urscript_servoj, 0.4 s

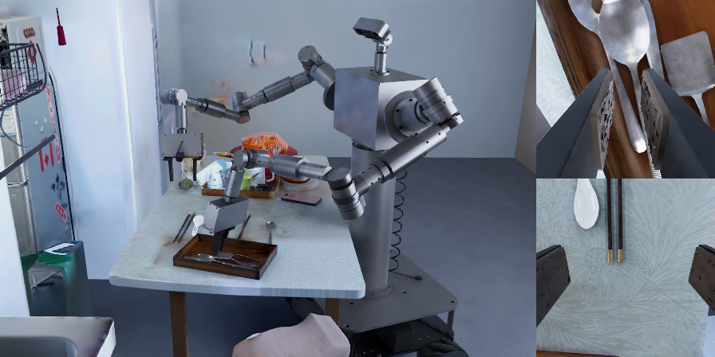R joints 141 -68 -98 -71 62 102 -36, 567 -301 148, 7 25 -96, 90 -44 -5, 77. L joints 24 81 -28 -77 -56 74 -17, 553 117 62, 23 -9 -97, -81 -56 -14, 16. Camera 936 1614 847, -32 -88 -34, -94 34 0
servoj([2.4687, -1.1821, -1.7183, -1.2350, 1.0744, 1.7846, -0.6254]) # right
rq_move(2) # right
servoj([0.4256, 1.4178, -0.4970, -1.3464, -0.9855, 1.2884, -0.2988]) # left
rq_move(201) # left

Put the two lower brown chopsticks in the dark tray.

servoj([2.3608, -1.0605, -1.5974, -1.3501, 1.1490, 1.8070, -0.6864]) # right
rq_move(0) # right
